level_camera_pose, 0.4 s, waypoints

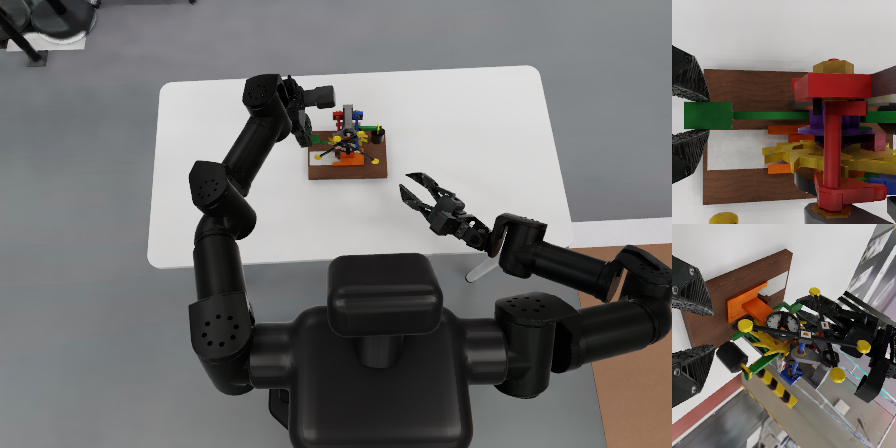R 174 1119 470, -65 29 71, 46 -59 66, 27. L -86 1179 628, 25 97 1, 2 0 -100, 24. Camera 1250, -1 95 30, 100 1 0
R543780368435529571546441566027 L478795407525597501502500400024

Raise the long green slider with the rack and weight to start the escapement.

R544780368436529571546440566028 L478788407526597501502500400000
